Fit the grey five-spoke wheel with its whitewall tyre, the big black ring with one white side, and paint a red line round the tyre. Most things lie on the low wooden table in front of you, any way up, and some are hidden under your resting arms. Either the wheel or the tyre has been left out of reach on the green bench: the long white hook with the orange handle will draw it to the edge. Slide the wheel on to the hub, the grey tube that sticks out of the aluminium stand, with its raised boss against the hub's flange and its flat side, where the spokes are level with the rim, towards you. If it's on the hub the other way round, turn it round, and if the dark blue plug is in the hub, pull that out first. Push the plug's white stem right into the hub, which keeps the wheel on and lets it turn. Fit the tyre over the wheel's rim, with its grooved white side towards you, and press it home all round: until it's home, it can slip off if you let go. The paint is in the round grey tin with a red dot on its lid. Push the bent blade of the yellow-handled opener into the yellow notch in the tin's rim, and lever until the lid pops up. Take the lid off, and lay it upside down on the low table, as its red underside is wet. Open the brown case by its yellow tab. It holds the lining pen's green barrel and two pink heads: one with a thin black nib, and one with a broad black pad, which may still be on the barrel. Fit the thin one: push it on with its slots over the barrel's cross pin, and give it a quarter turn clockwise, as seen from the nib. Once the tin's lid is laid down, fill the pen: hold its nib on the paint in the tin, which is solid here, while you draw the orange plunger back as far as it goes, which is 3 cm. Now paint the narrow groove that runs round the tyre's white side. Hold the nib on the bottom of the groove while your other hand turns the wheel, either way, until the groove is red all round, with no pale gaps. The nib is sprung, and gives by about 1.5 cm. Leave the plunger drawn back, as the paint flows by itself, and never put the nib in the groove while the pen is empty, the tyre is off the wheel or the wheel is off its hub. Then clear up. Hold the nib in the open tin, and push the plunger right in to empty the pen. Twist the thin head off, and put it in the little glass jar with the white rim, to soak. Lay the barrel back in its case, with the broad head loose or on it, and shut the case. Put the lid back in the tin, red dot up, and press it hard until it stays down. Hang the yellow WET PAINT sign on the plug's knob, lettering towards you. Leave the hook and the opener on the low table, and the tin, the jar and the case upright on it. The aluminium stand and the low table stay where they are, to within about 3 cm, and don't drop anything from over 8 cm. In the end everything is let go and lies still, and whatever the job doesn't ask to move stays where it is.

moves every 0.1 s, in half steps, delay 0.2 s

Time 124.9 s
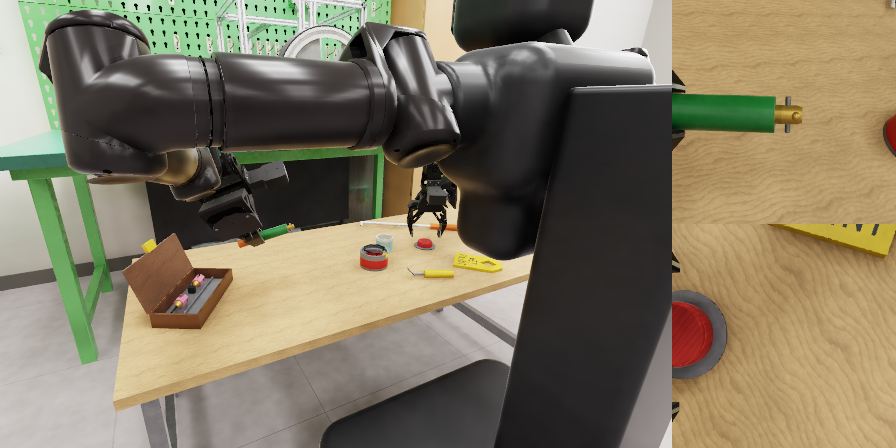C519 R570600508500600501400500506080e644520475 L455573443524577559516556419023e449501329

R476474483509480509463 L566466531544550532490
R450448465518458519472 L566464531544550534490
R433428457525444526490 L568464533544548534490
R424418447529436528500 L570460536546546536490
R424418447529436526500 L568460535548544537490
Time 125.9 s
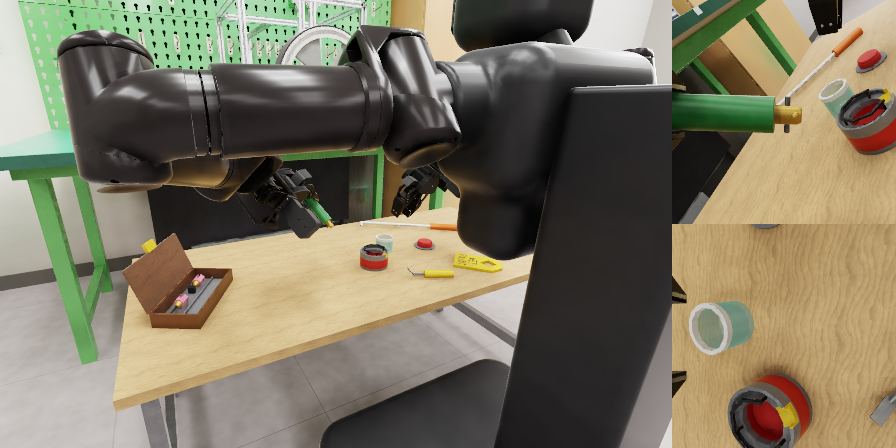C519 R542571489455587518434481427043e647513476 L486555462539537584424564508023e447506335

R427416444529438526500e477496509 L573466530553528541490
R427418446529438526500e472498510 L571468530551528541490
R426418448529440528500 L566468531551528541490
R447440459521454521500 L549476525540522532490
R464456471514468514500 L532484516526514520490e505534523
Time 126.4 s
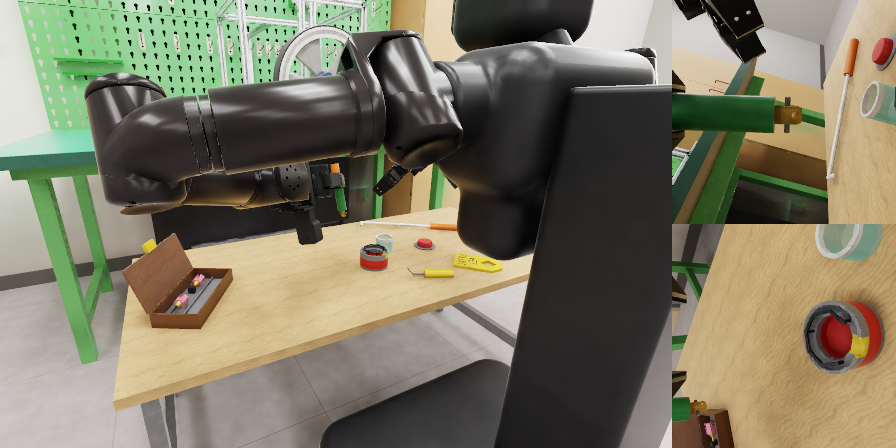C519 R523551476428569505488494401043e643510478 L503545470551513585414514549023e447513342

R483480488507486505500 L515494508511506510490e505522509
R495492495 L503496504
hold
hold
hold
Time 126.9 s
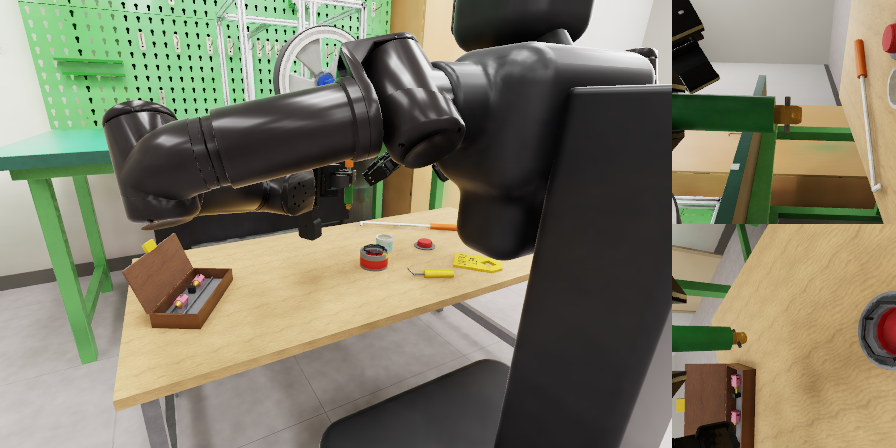C519 R518546472423564499501500400043e640509479 L507543473555509583417500555023e447518346

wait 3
R488510500
R476520499
R464536499
R456546500
R460544501
R466536499
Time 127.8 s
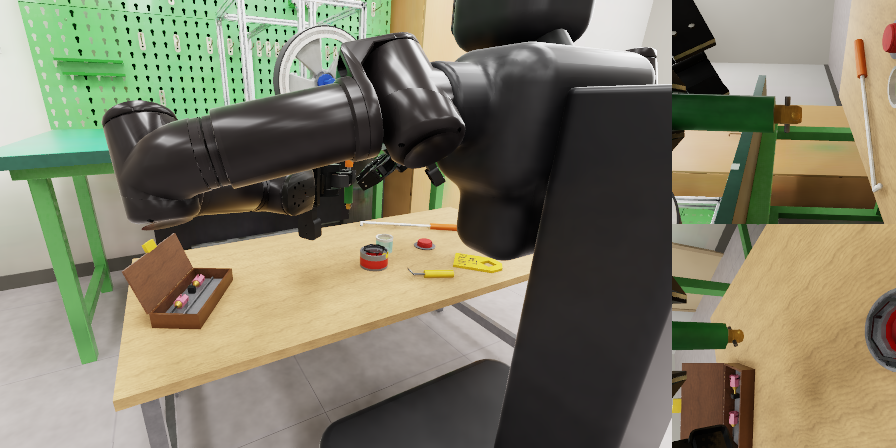C519 R511551472423564499502501400043e635512479 L507543473555509583417500555023e447518346

R472528500
R476524499
R488516502500500498467
R496508501500500498467
R500502502500500500477
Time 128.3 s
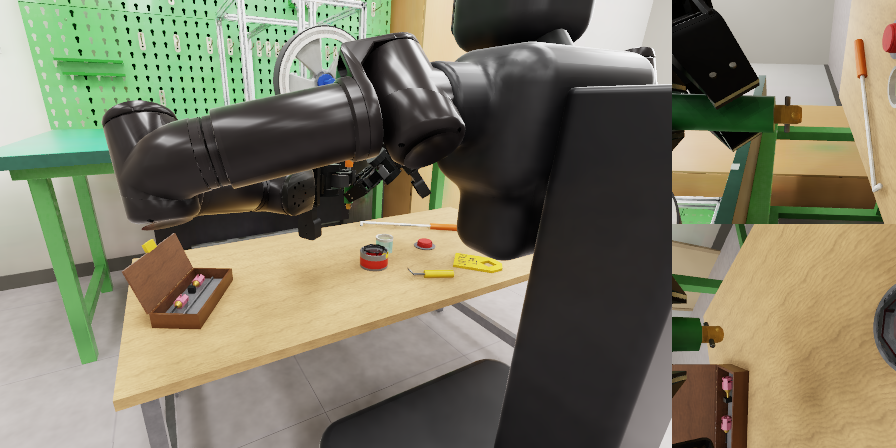C519 R505557471424564499502500400034e628515480 L507543473555509583417500555023e447518346

R500502500498500500489
R500502500498500500489
R500500500500500500489
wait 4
L500498500502500500514
L500500498502500500509
L500500498500500500506
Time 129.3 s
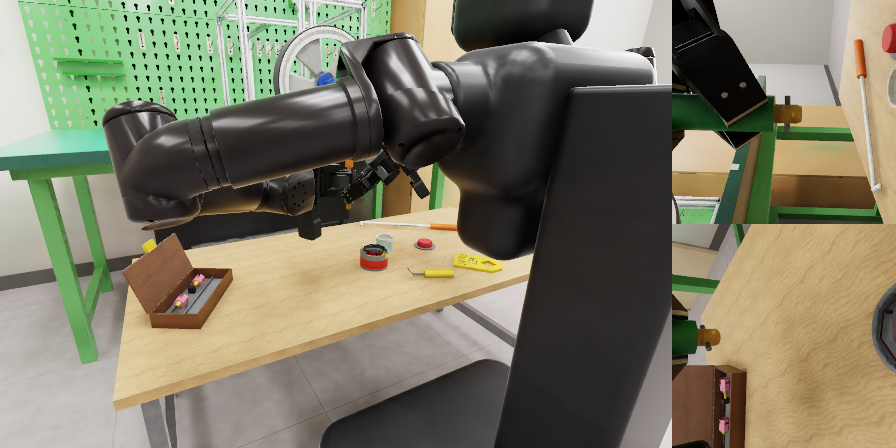C519 R505557472424565499502500400022e628515480 L507543473555508583417500555024e447518346

hold
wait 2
L486500482
L477498465
L456508452486492486500
L443518444473484474500
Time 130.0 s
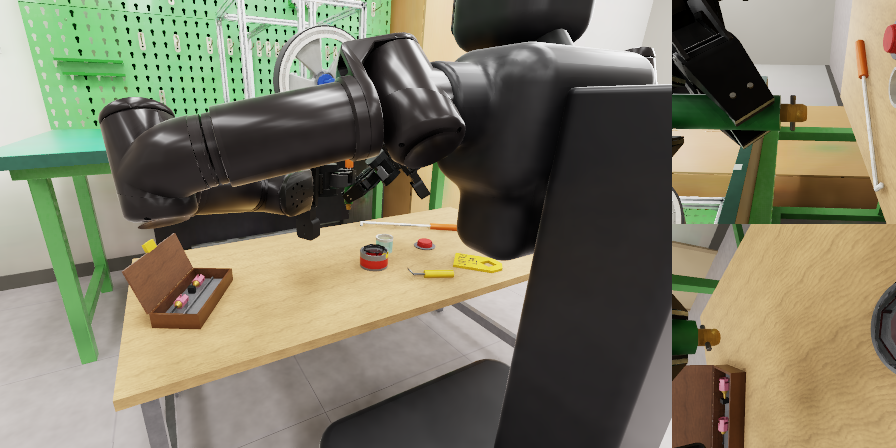C519 R505557472424565499502500400022e628515480 L505542470555508583417499555031e447515342

L437530445460476464500
L436534451453470457500
L438536453452470455500
L436536453454470455500
L434534453454470455500
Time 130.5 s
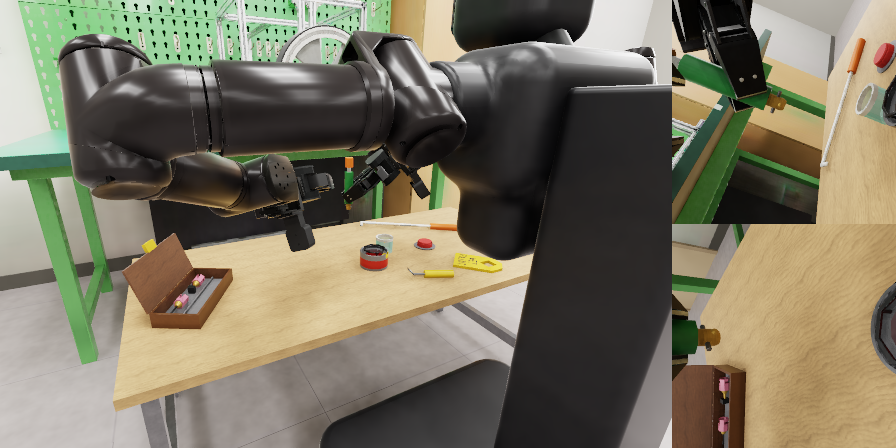C519 R505557472424565499502500400022e628515480 L488549457541522589415545528031e449503329

L433532455454470455500
L429528456457466458500
L425528458461462460500
L425530458463458459500
L425532458465454459500
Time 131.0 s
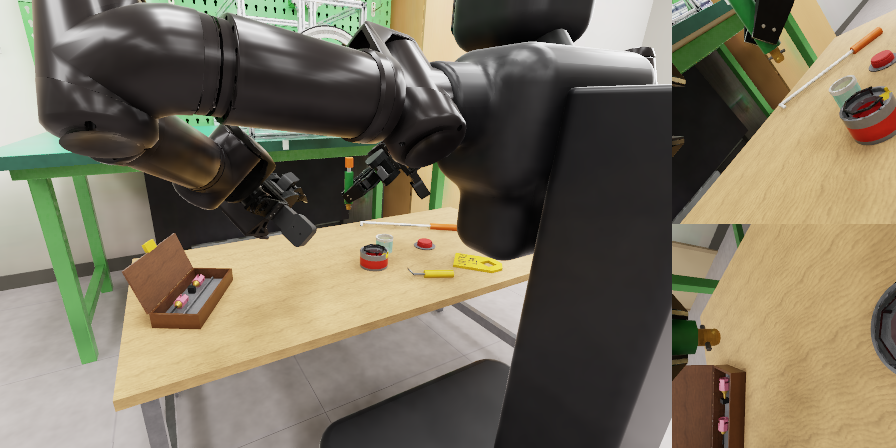C519 R505557472424565499502500400022e628515480 L472558445528544585442579479031e453492321

L425534456467450461500
L428536452467450461500e512468489
L430536452467450459500e509470493
L428536452465448461500
L426536452469446462500
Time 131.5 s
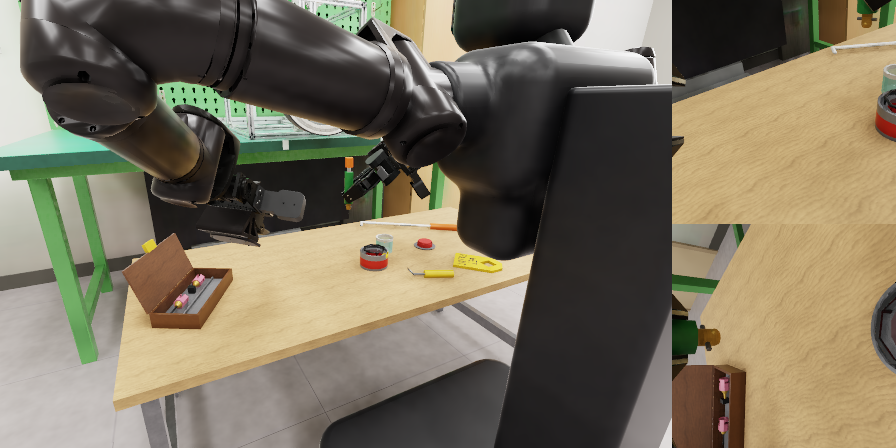C519 R505557472424565499502500400022e628515480 L455566434513561578494579439031e456486317

L427532454473446464500
L426534452474444466500
L427532454478440469500
L427532454479436473500
L429532454479436475500
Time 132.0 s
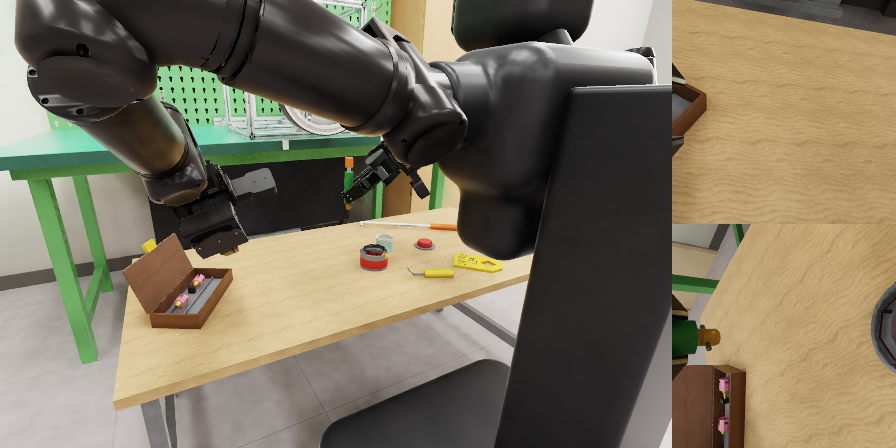C519 R505557472424565499502500400022e628515480 L437574422500577564552555434031e457484316

L433530457481436475500
L431528460483434476500
L429526460483434478500
L428524462483436478500
L443516474488452484500
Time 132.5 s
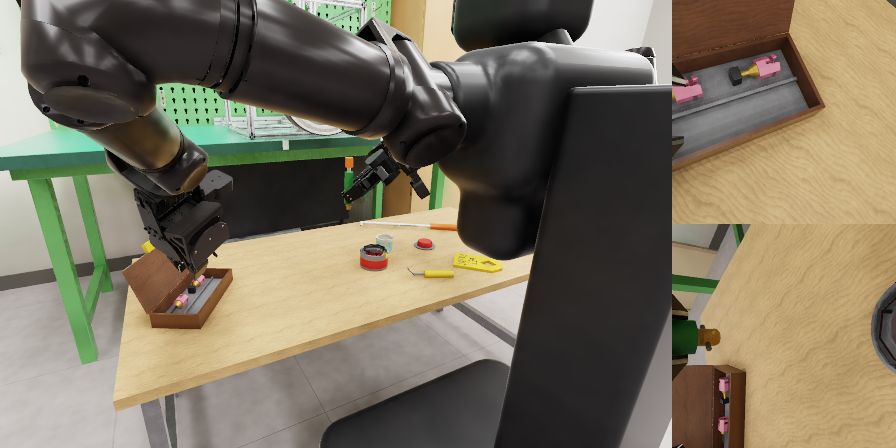C519 R505557472424565499502500400022e628515480 L420584409487589543592527472031e455488318

L458510484493468489500
L479504493499484496500
L488500498
hold
hold
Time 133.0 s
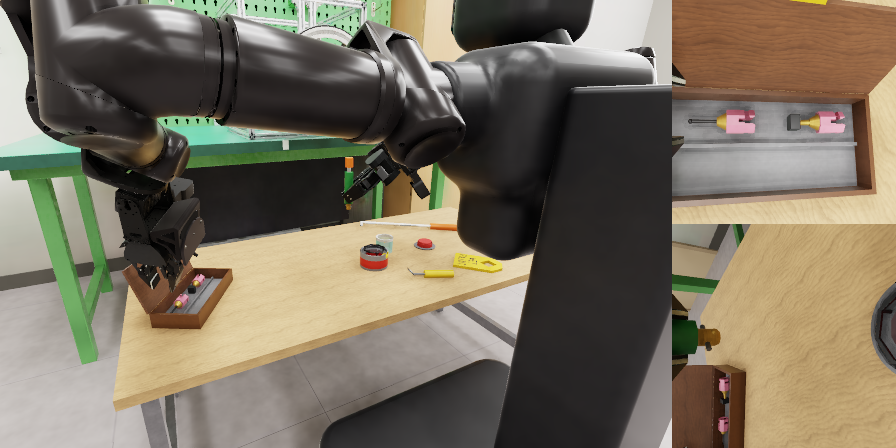C519 R505557472424565499502500400022e628515480 L412586405485593535598517496031e452493323

hold
L502512512
L504524527
L508544545
L508556560498498498500
L506554545
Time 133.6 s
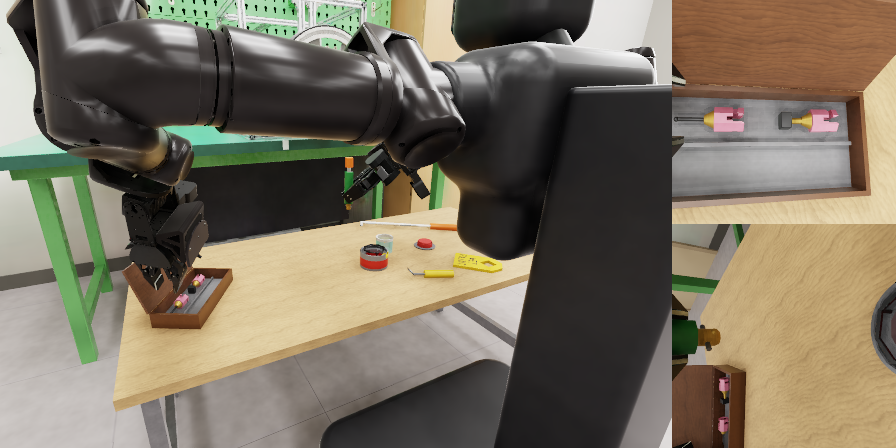C519 R505557472424565499502500400022e628515480 L412590410485593535598518496031e450497326

L501542524
L491536505
L494538497
L495534495
L497532496
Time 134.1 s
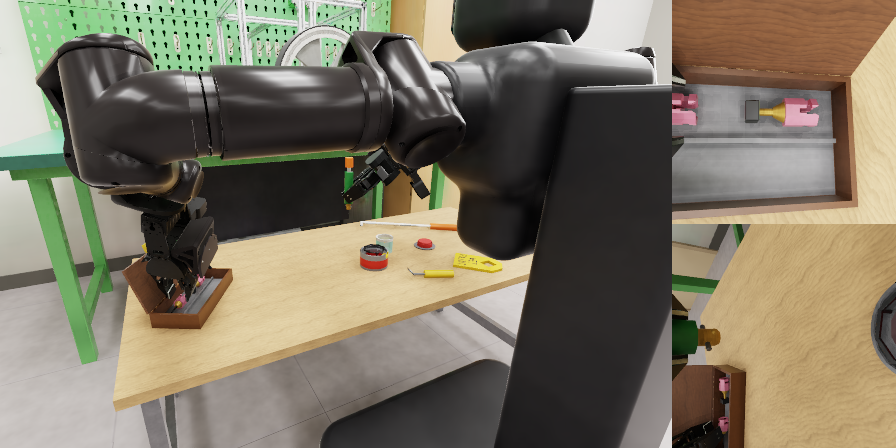C519 R505557472424565499502500400022e628515480 L412601417486593535599517497031e448505333

L498520498500500500479
L499510496500500500479
L499506494498500500486
L501506494498500500489
L501506494498500500489
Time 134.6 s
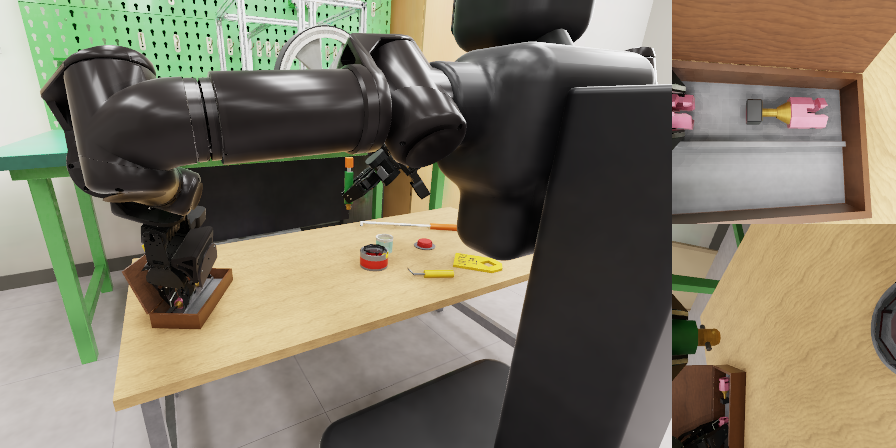C519 R505557472424565499502500400022e628515480 L412604418485593535599517497022e447506334

L501506494498500500489
L501506494
L501506494
L501506494
L501506494
L501506494
L501506494
L501506494
L501506494
L503486494
L507466495
L524440505502506498490
L536424517507514495490
L568430535516534486490
L592440549523552481490
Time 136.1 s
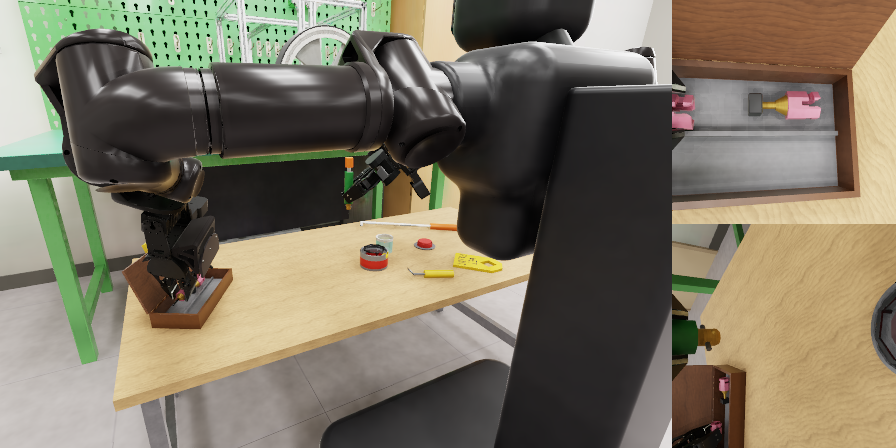C519 R505557472424565499502500400022e628515480 L417595418490593536599514492022e448503331

L606448549523558479490
L609454545523556479490
L607454547523556477490
L607454545521556477490
L603454548523556477490
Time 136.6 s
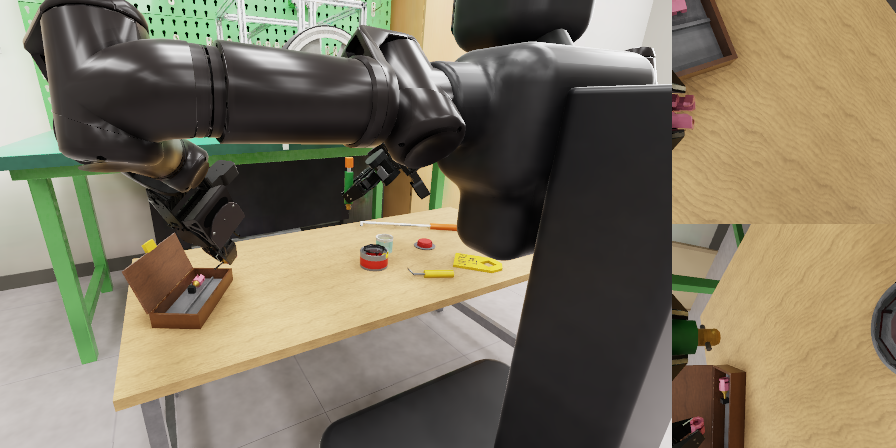C519 R505557472424565499502500400022e628515480 L443580431529581551585503447022e449500329

L602450550523556477490
R505496493505490509490 L600450552523556479490
R510490485510482517490 L604448554525556479490
R522486469516470530490 L602448554525556477490
R528478453522458543490 L602446554525556477490
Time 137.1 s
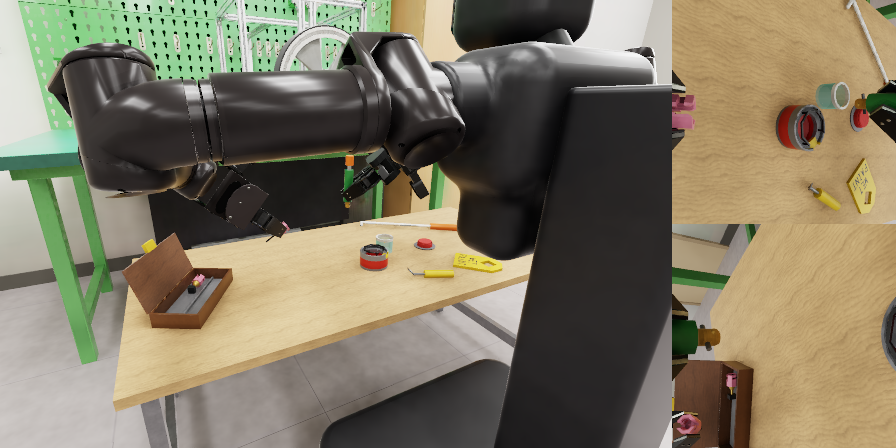C519 R505555471420559496508505400022e633517478 L471567443569561539547503412022e447510340

R537482447526454548490 L600448554525554477490e513582601
R540486445526454546490 L600450554525552477490e524582610
R537486447524454546490 L589470540516534484490
R534484454524456546490 L581494525507518493490
R526494471518468535490 L563504511503508496490
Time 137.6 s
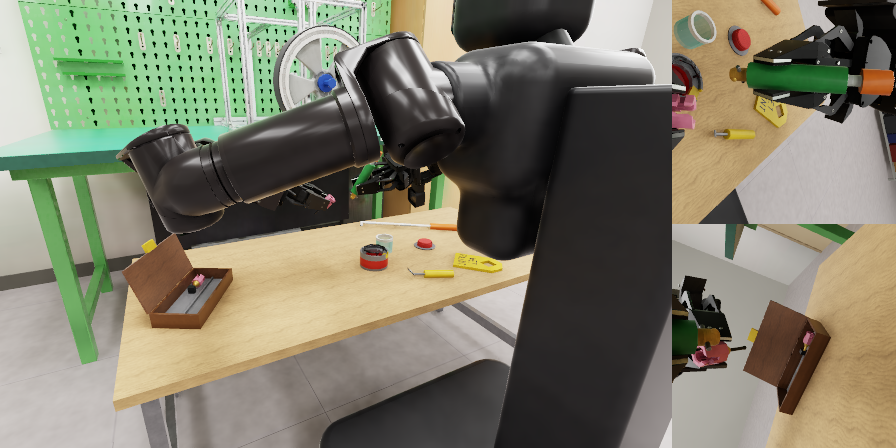C519 R512546458408524469538539416022e649522473 L497555454591540512505517402022e449525360

R519500482511480522490 L554508503
R507502491505490509490 L528508500
L512506498
L502504498
hold
